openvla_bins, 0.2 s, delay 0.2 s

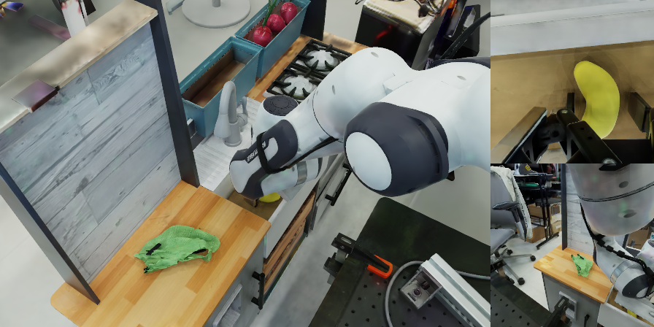R 40 83 1131, -8 58 81, -61 62 -50, 53. Camera 976, 0 -63 -78

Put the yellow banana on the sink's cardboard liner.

128 128 128 128 128 128 166
